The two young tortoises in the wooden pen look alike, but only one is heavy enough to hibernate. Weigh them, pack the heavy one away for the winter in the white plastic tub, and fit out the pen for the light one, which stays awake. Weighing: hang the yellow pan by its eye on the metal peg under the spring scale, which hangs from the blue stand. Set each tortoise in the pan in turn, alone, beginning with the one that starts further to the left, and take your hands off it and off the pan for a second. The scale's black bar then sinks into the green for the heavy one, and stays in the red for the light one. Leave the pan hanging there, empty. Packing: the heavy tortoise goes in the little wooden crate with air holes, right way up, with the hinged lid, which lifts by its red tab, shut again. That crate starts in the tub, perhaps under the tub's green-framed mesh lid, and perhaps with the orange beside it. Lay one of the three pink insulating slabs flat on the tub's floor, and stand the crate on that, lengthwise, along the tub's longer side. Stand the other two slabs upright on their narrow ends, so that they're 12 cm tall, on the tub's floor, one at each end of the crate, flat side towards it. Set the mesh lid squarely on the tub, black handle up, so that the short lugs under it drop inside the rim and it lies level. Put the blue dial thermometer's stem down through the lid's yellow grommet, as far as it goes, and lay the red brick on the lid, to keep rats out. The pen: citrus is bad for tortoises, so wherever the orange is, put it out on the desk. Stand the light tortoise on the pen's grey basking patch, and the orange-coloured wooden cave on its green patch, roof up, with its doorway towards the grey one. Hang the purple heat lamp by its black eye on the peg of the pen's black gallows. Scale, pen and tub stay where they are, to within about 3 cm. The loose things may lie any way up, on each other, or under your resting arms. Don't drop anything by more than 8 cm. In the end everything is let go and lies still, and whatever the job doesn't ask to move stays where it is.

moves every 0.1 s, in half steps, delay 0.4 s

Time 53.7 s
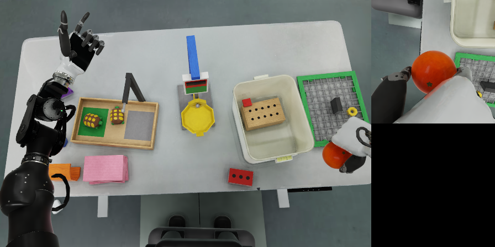C573 R599694282509599486484515598068e620600216 L432659367551440562514577562094e412655254

R505532490498504498490
R505532490498504498490
R503528490
R503528490498504498490
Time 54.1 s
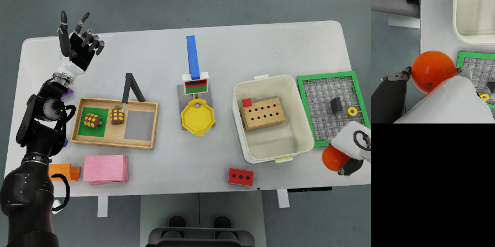C573 R600699281509598485489516598068e620600219 L432659367551440562514577562094e412655254

R503530492498506498490
R501532490498506498490
R501530492
R501526492498502498490
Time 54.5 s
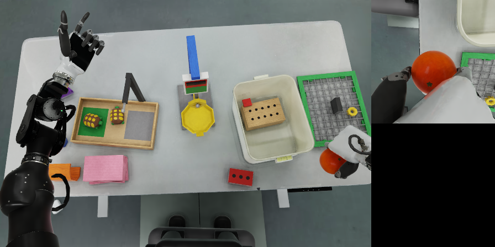C573 R601704280510598485492516598068e619600223 L432659367551440562514577562094e412655254

R500524494
R500524496498502500490
R500524496
R500520496498502498490
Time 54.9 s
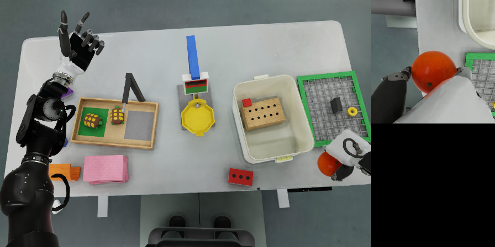C573 R601710279511598484495517598068e618601228 L432659367551440562514577562094e412655254

R500518496
R500516498
R500516498500502500490
R500514498
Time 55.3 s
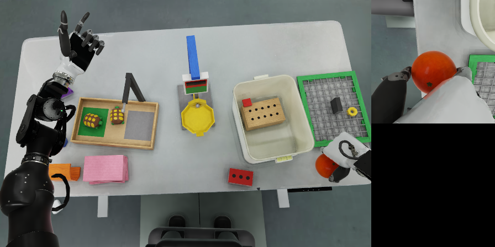C573 R601714278512598483496518598068e617603232 L432659367551440562514577562094e412655254

R500510498
R500508500
R500508502
R500510500
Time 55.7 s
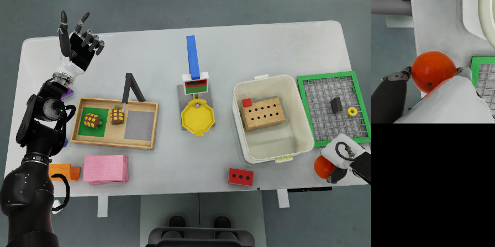C573 R601717278512598482497518598068e616604234 L432659367551440562514577562094e412655254

R502510500
R500512500
R500510502
R500510500
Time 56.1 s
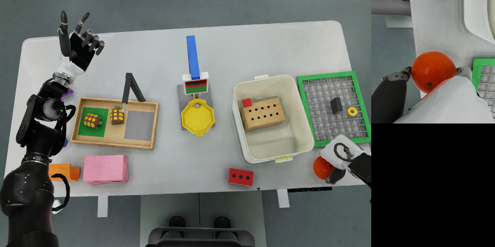C573 R600719278512598482497518598068e615605236 L432659367551440562514577562094e412655254

R502510500
R500512500
R500510500
R500506500500502500519
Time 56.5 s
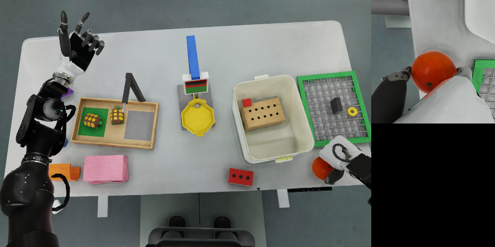C573 R600720278512598482497518598068e615606237 L432659367551440562514577562094e412655254

R502502500500502500519
R502500502500500500513
hold
hold
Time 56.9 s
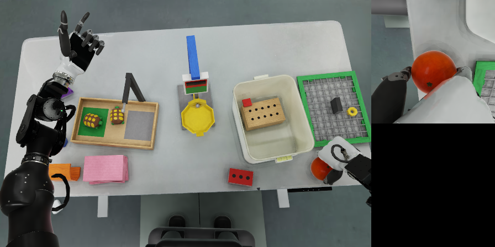C573 R600722278512598482497518598069e615607238 L432659367551440562514577562094e412655254

hold
hold
hold
hold
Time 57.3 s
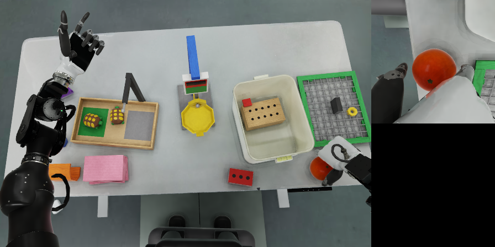C573 R601722278512598482498518598081e615606237 L432659367551440562514577562094e412655254

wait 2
R496474504
R493446510
R496414530508504503500
R499400542512508507500
R490396557512508507506
R477400564512508503506
R461418565512506499506
R454438559508506499500
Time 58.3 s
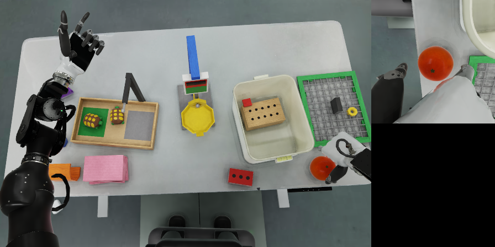C573 R600709280510598483499518598081e616601231 L432659367551440562514577562094e412655254

R463466539506504496500
R474482526504502496500
R477492514502502498500
R479492516504502496500
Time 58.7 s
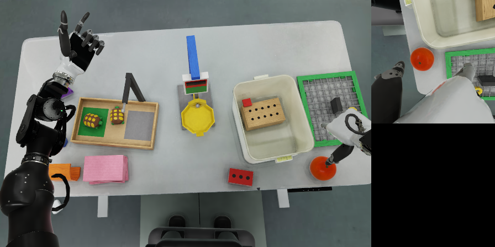C573 R593693292507599488505512599088e616597227 L432659367551440562514577562094e412655254

R481496511
R479498510500500498505
R479500514502502498505
R477502516
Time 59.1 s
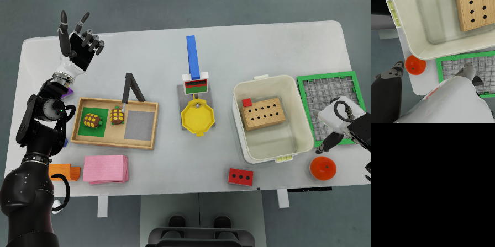C573 R588690297509599492507508599088e613595232 L432659367551440562514577562094e412655254

R475502514502502496500
R481502513
R479504510
R479504514502502498500
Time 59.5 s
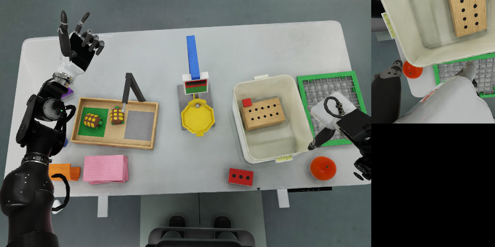C573 R584689300510599493508506599091e610594236 L432659367551440562514577562094e412655254

R475504516
R475506514
R479506512
R481508515502500498500
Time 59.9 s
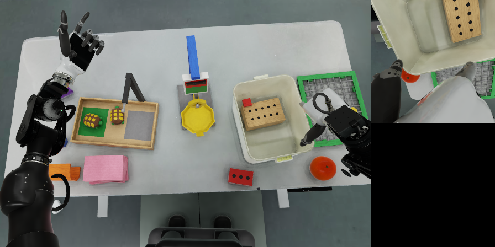C573 R579690303511599494510505599091e606594241 L432659367551440562514577562094e412655254

R479510516
R477510514
R477510514
R481510513500500498500
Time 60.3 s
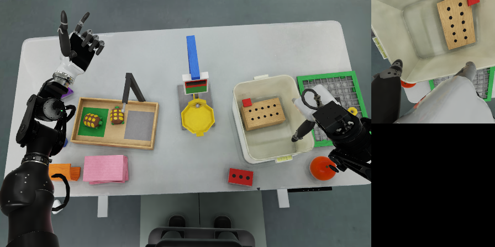C573 R575690306512599495510504599091e603594246 L432659367551440562514577562094e412655254

R483512513
R481514515
R481516515
R481518515
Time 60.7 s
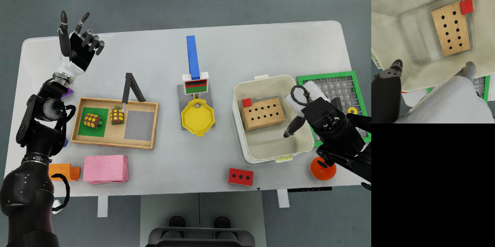C573 R571692309512599496510503599091e599596250 L432659367551440562514577562094e412655254

R483516513
R485518511
R487522511e472508520
R485524511e470510522
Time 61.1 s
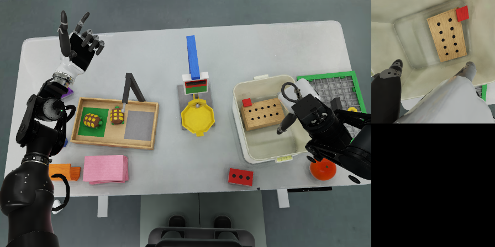C573 R567695312512599496510503599091e595598254 L432659367551440562514577562094e412655254

R481522513
R485518511
R491522507
R491522509
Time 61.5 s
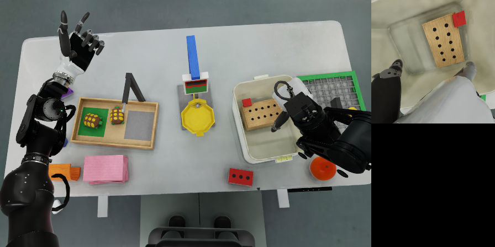C573 R564699315512599496511503599091e591600257 L432659367551440562514577562094e412655254

R491524507
R492520505
R492520503
R494518506e479506510
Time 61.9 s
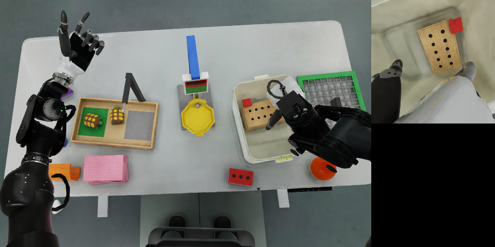C573 R562703317513599496510503599091e588602260 L432659367551440562514577562094e412655254

R496514504e479504508
R494508506
R494508506
R498512502
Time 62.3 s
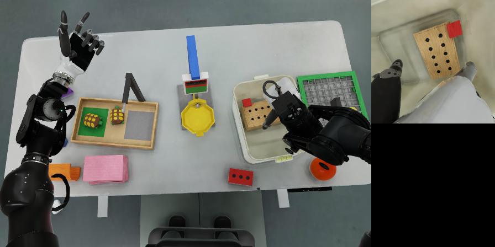C573 R561707318512599495511504599091e585605262 L432659367551440562514577562094e412655254

R498512502
R498510502
R498510502
R498510502
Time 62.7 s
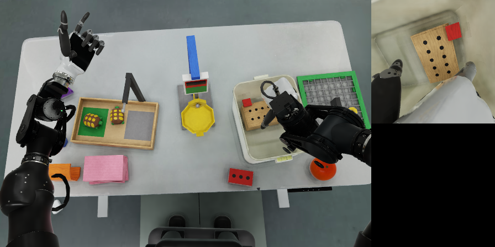C573 R560709319513599496510503599091e583606263 L432659367551440562514577562094e412655254

R498510502
R498510502
R498510502e486502505
R498510502500502500500e484502505
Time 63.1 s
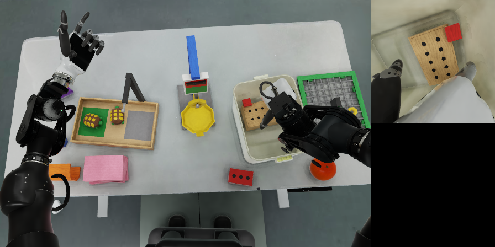C573 R560711320513599496511503599091e582608264 L432659367551440562514577562094e412655254

R494506504
R496506506
R498506502
hold
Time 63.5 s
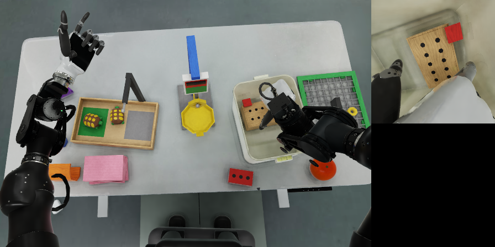C573 R560713320512599495511504599091e581609265 L432659367551440562514577562094e412655254

hold
hold
hold
R500508500
